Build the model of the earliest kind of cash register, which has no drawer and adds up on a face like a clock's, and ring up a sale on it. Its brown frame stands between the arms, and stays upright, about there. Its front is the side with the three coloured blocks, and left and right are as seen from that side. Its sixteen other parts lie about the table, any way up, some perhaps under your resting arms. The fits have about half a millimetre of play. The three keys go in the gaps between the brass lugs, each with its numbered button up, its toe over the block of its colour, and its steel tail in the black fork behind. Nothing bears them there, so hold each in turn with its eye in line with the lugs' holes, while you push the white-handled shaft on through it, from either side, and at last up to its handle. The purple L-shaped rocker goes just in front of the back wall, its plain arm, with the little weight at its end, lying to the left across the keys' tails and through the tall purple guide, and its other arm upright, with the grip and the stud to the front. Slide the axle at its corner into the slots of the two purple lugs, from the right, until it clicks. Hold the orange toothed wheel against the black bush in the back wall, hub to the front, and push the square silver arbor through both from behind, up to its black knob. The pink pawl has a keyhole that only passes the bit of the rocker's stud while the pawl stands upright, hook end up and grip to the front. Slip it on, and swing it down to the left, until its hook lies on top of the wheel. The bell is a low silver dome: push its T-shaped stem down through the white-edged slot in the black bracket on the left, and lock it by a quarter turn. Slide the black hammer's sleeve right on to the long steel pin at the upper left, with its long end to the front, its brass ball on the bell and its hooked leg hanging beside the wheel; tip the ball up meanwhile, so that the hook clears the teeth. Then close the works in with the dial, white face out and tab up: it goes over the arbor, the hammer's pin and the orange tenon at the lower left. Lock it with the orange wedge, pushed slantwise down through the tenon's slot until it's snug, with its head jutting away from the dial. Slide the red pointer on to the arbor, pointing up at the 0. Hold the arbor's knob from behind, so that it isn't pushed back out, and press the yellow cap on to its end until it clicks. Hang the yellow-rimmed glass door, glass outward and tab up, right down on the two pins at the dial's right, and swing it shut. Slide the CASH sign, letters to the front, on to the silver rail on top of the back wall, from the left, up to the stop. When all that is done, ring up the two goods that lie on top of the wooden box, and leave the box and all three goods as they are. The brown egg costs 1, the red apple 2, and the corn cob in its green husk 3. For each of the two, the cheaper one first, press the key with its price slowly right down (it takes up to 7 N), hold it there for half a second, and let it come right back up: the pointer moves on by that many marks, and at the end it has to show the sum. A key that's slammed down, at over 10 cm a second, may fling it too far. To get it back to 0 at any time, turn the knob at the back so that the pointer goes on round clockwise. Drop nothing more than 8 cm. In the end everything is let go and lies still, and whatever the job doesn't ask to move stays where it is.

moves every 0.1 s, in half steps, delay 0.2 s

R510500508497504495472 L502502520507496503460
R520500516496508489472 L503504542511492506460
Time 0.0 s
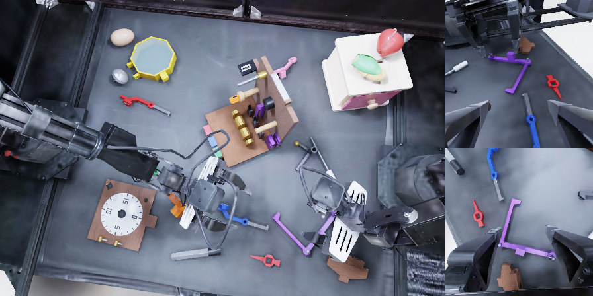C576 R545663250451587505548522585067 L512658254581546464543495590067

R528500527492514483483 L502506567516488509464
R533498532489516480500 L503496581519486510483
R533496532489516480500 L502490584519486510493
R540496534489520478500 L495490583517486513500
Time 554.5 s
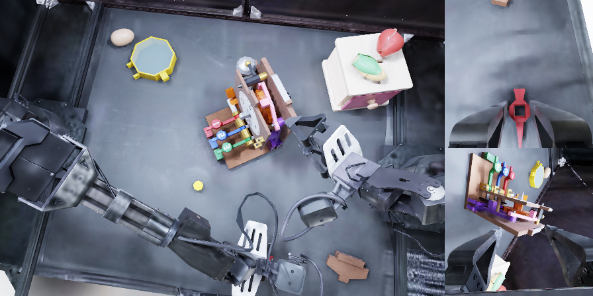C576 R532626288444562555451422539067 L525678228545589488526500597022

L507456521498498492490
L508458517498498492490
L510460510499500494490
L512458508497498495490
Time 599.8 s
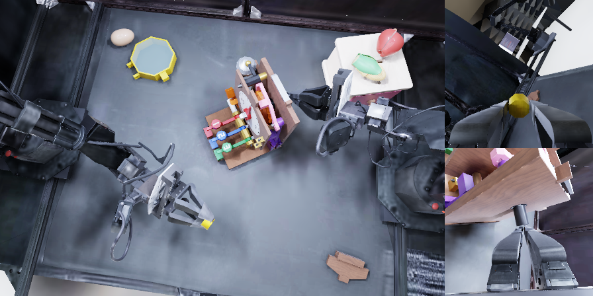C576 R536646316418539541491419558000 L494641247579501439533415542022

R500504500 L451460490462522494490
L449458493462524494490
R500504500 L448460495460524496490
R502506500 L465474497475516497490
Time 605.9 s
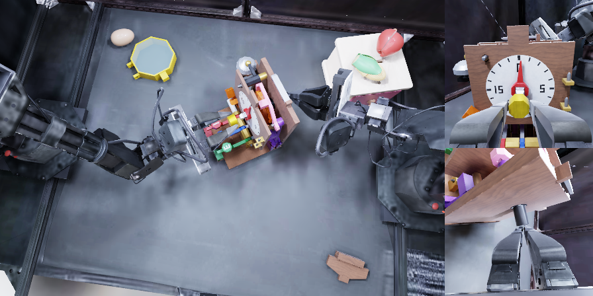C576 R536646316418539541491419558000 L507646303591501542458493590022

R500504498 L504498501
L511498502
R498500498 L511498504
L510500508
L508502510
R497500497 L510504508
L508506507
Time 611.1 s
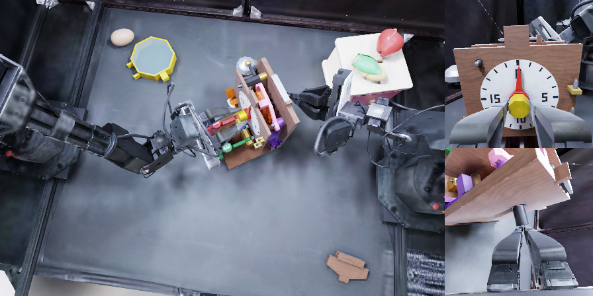C576 R536646316418539542492420559000 L512646305591501541459493591022

R486496485 L501498514
R486496485502494500500 L501498514
R488498484502494500500 L501498512
R486496483502492500500 L501496514
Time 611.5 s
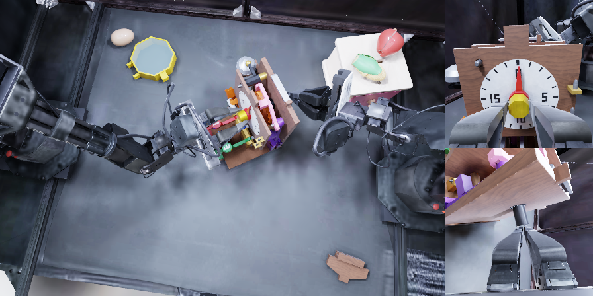C576 R536646316419540543492420559000 L512646305591501541459493591022

R488496484502492500500 L501498514
R489498488502492500500 L502498510
R494500491502492500500 L501500506
R494500493502494500500 L500498502
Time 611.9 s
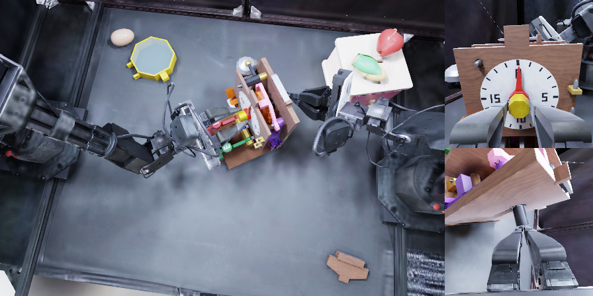C576 R536646316419540543492420559000 L512646305591501541459493591022

R497500495502494500500 L502498498500500500490
R500502498 L499500494
R500502500 L500502490
L500500490
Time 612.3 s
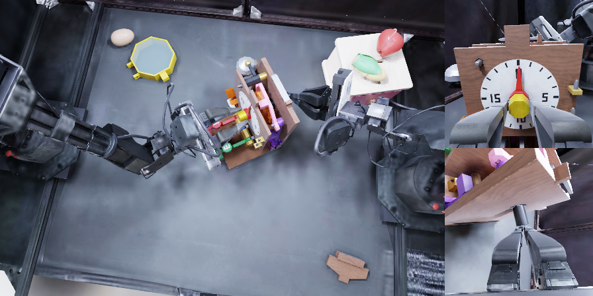C576 R536646316418540542491420559000 L512646305591501542458493591022

L500502490
L498502492
L500500490
L500500490
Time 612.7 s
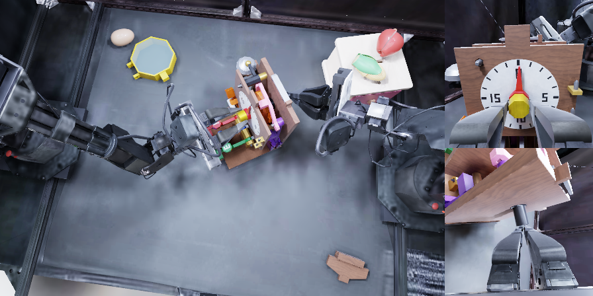C576 R536646316418540541490419558000 L512646305591501542458494590022

L500500490
L500500492
L498502492
L498502492
L498500492
L501500494
L499500496
L501502496
L501500496
L501500496
L499500496
L499502496
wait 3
L500500500
L500498502
L501498504500500500518
L501498504500500500518
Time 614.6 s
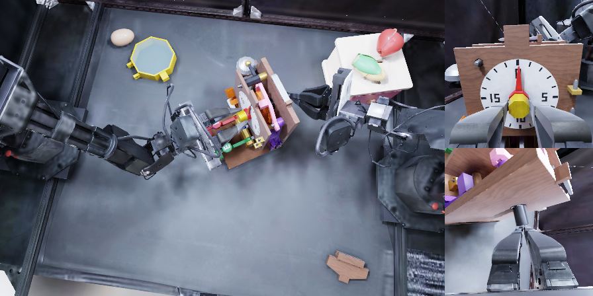C576 R536646316418540541490419558000 L512646305591501542458493590022

L499498504500500500512
L497496507
L498496509
L498498509
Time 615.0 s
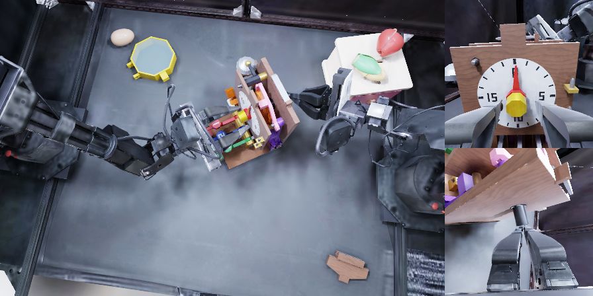C576 R536646316418540541490419558000 L513646304591501541459493591038

L498496509
L497496507
L497498507
L499496506
L499496506
L500496502
L500496502
hold
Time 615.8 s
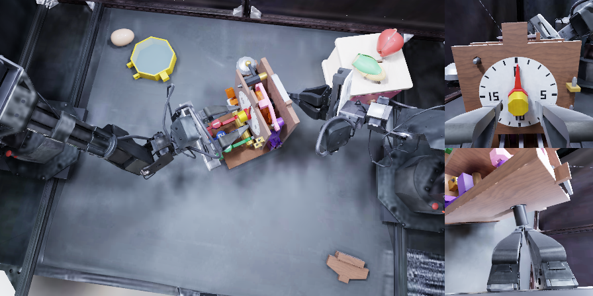C576 R536646316418540541490419558000 L512646305591502542459493591038

hold
R502504498
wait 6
R509500504 L489500494
R518502508 L479500488
R534506505501498496500 L470502484
R547516500498498492500 L467502479
R548536477494496483500 L469502478
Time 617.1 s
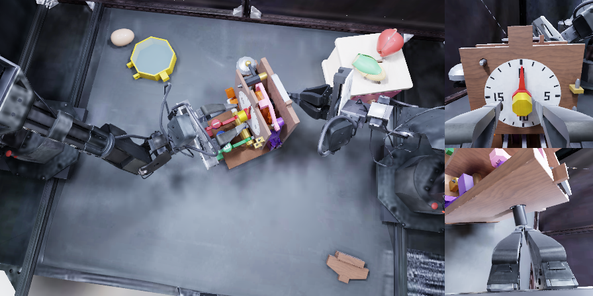C576 R536645315416539539489419558000 L510646305590501543457493590038

R549554463492496473500 L469506480
R541552461493498475500 L476506483
R535554452491496475500 L473508487501506506500
R531556444488494472500 L469506490504510511500
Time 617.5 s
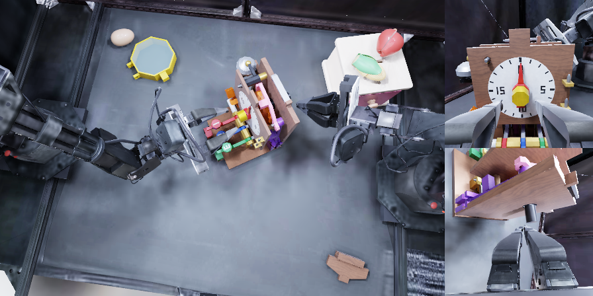C576 R540648309417545532479421557000 L506645302591501542458493590038

R529552453489496476500 L472508492504510511500
R530552457492496473500 L455510489509516521500
R528550457494496471500 L434514488513524530500
R522546460499496467500 L424516490514526536506
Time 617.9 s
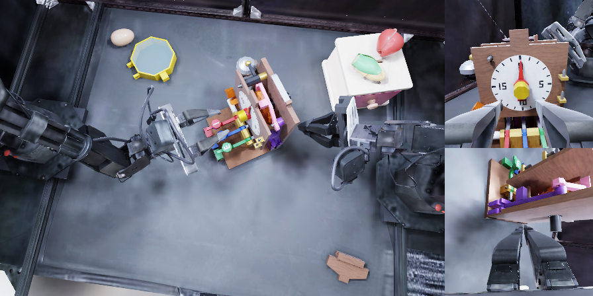C576 R542653298421556524466426558000 L501645301592504538462490592038

R516534470503498469500 L423518492512526538506
R500518480510502471500 L434520496512526538500
R488506484517502474500 L442526496512526538500
R477486487529504481500 L456534495514524538500
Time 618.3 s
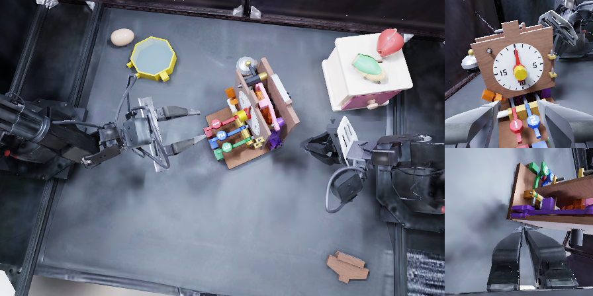C576 R543658289429568519451433556000 L489645299595520525480478595043

R468468486534506488500 L468540493516524537500
R474472495527506494500 L480536494512516528500
R490488510515508495500 L489536498512516528500
R503502524507510494500 L494544499515520533500
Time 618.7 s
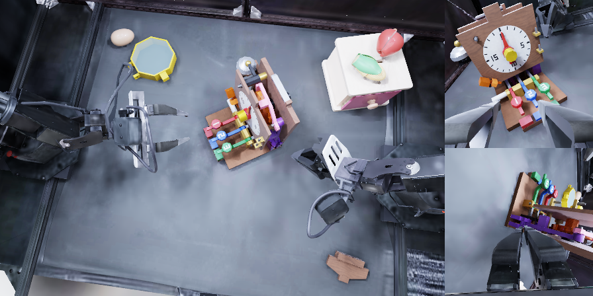C576 R537654282434570527444430545000 L482648298592537514499468595043

R508506527503510497500 L508544509519522539500
R509508525503508497500 L519540512519522539500
R509508525503508495500 L520538518516520535500
R511510522501508496500 L519538520513518534500
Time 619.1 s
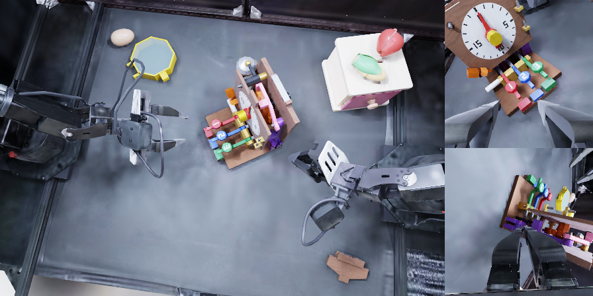C576 R536652282435569531444429542000 L481654299585553508517460590043

R511510520501508496500 L518532527514514528500
R508504517502506498500 L520522528513512522500
R506504509 L511526524508512527500
R503504503 L502532520502514526500
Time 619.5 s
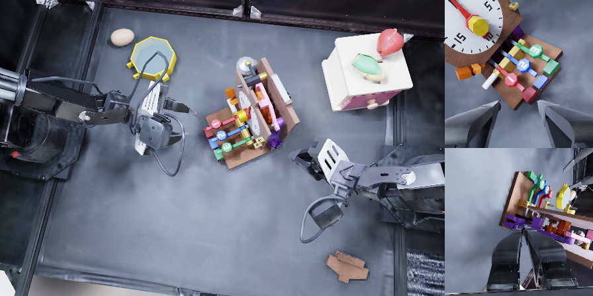C576 R536653283436570532444429543000 L483659304575566505534455582043

R503504503 L496528511504508526500
R502502502 L496526519508510527500
L495526532515516533500
R504502499 L490528549518522537500
